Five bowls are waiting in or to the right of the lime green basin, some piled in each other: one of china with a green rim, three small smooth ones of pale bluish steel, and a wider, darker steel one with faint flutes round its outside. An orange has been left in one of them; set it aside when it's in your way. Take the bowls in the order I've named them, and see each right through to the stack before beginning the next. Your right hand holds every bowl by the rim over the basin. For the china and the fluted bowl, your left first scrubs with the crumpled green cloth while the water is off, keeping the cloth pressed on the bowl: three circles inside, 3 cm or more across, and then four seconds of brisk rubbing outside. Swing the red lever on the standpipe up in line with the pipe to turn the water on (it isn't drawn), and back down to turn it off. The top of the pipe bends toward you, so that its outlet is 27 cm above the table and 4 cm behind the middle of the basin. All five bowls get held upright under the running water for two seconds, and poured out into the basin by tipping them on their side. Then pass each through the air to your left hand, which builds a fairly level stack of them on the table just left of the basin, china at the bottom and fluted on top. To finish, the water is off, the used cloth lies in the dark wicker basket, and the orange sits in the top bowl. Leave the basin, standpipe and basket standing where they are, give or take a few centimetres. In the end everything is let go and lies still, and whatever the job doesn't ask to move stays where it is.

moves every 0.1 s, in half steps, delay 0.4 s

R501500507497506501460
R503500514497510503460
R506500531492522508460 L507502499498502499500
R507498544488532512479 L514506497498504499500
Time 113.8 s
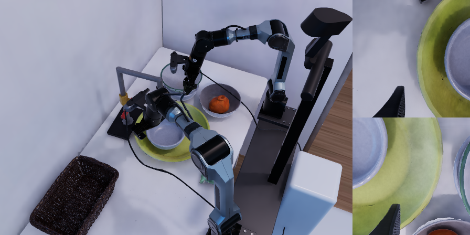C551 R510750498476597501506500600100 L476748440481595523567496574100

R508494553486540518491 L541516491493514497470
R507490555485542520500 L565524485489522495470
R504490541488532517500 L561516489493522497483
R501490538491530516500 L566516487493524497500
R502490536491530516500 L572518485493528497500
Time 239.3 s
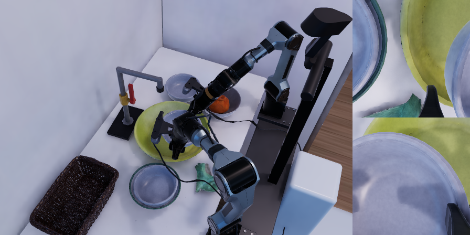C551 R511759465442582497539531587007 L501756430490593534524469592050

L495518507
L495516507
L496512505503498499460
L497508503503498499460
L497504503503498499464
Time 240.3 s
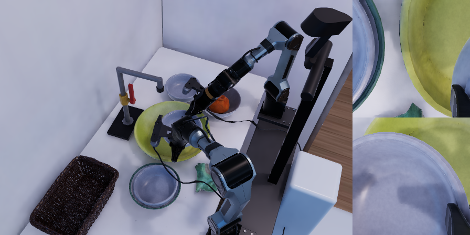C551 R511759465442582497540531586007 L500761431490593536522467592008

hold
hold
hold
hold
R498500499500498500536
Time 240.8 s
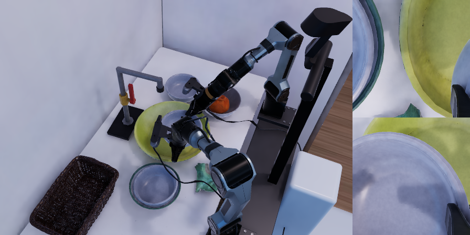C551 R511759465443582497540531586007 L500761432490593536521466592007

R498500499500498500536
R500502500500500500527
R506508502502502496507 L497490507504494500493
R506510502 L495488511507494499493
R505508504 L496490509504494500493
R505508504 L496490509504496500493
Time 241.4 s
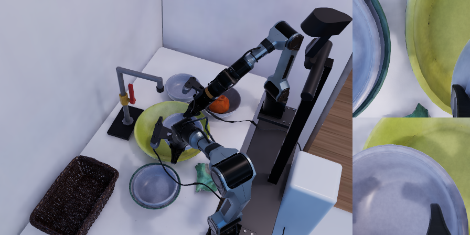C551 R510758464441581496538532587039 L500763430490594534525469592007

R505508504 L496492509
R503508503 L498494506
R504496506 L498498504
R505484509
R508464523 L498498495
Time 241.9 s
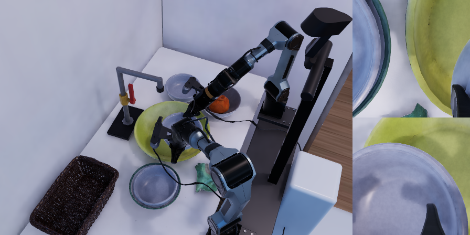C551 R511758464441581496538532587042 L500763430490593534523469592007

R507442534500500500500 L495496487
R507450560501504498500 L483490462502496501494
R508468577500506496500 L476486440501494503493
R508486569500506496500 L479488437
R507500570500506496500 L482492429497496501494
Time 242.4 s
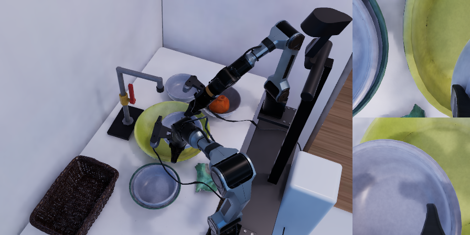C551 R512756466443582497540531586042 L500762431490593535523468592007

R507510575501508494500 L482494420498494499493
R509518585501510494500 L481492411498492499493
R507514560500506496500 L489496434
R507514560499506497500 L491498435498494499494
R504514567498508499500 L489500430498490499494
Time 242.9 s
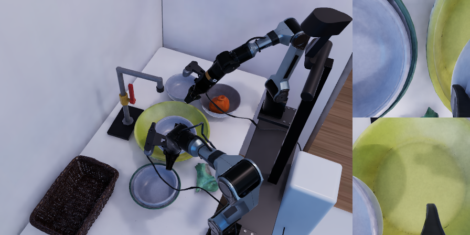C551 R513751480446584500546530583042 L494759421486592536519466592007

R504518582496510498500 L486500416498486499494
R501510559498506499500 L492502438497492497494
R501512559499508502500 L494504437497490497494
R501518568498510499500 L493506430498488495494
R501524583498512499500 L490506417500484496494
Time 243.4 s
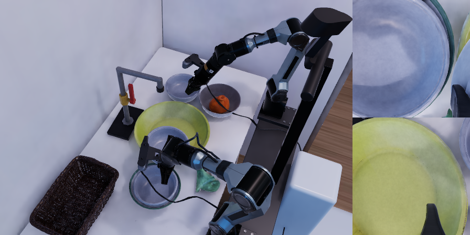C551 R514754495450587503554529579042 L489757406482592536511466593007

R501520559498508499500 L497506440500490496494
R500518561499508502500 L500506450500492496494
R501518570499510502500 L502508451501490494494
R501522583499512502500 L500510444501488494494
R500518561499508502500 L505508459501492494494
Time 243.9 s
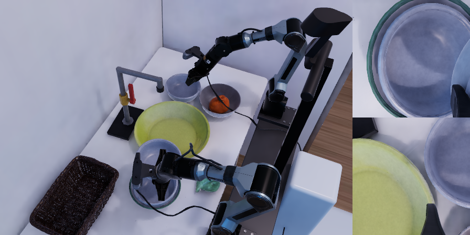C551 R515757509452587505561530573042 L484757392478592533500466594007

R498512556500506504500 L510508476501496494494
R496510555502506505500 L514506488501500494494
R495508557502506505500 L514506493
R493506551502506505500 L513506495
R493502543502504505500 L512506497502500494494
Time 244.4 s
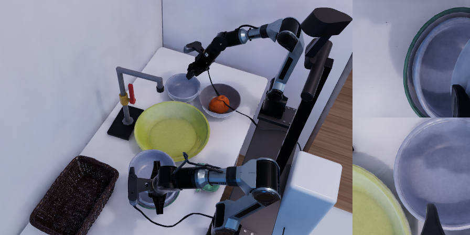C551 R516761521453588506566531568042 L481757382476592531492466594007

R492500534502504505500 L512506498
R492500529504502506500 L513506499
R493500527505502504500 L514506502
R494500528505502504500 L514506502
R494500528503504503500 L514506502
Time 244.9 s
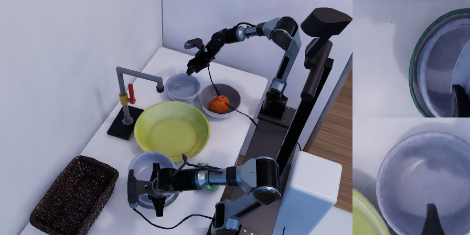C551 R517763530453588507569532565042 L481757380476592531491466594007

R494498528502504505500 L514506502
R494498524504502506500 L512506503
R495496517505500504500 L510504502
R494496513 L504502502
R493498510
